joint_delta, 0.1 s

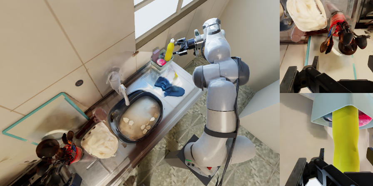R joints -36 55 -30 -71 85 86 -127, 601 -680 211, 66 61 -45, -69 72 -2, 79. L joints 4 -63 7 -159 2 126 9, 351 294 442, 49 -1 -87, 2 100 0, 88. Camera 221 41 1007, 32 -31 -90, -69 -72 0

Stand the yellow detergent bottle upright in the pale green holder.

R455499491543477442521499 L500500500500500500500501
